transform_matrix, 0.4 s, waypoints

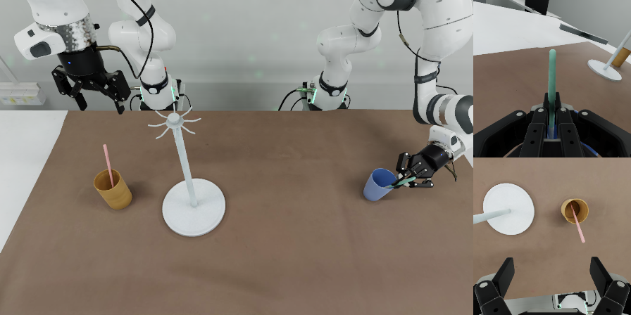R 563 -352 396, 9 -1 -100, -13 -99 0, 87. L 606 444 136, 52 -82 -25, -75 -57 33, 9. Camera 1042 -49 877, -58 1 -81, 0 100 1
right matrix: 0.988 -0.127 0.092 0.563 -0.126 -0.992 -0.012 -0.352 0.092 0.000 -0.996 0.396; gripper: 0.087
left matrix: 0.414 -0.749 0.517 0.606 -0.012 -0.572 -0.820 0.444 0.910 0.333 -0.246 0.136; gripper: 0.009

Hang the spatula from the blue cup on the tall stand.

left matrix: 0.414 -0.750 0.516 0.609 -0.013 -0.572 -0.820 0.448 0.910 0.333 -0.246 0.198; gripper: 0.000
